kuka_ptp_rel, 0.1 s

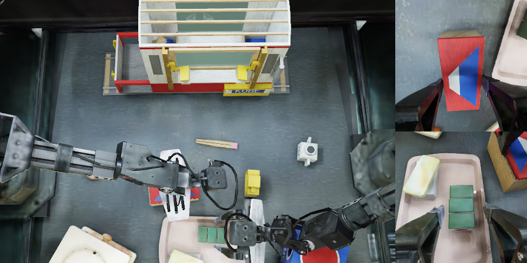R joints 29 13 40 66 -30 -42, -145 -30 58, 4 81 -59, 100 -6 0, 48. L joints -6 16 13 0 59 -14, -41 74 61, -1 -2 -100, -99 -12 1, 51. Camera -147 20 976, 26 -1 -96, -2 -100 0

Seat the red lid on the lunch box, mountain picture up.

R: GRIP(48.6)
L: PTP_REL {A1 -0.01, A2 -0.07, A3 0.03, A4 0.00, A5 0.05, A6 -0.01}
L: GRIP(9.7)
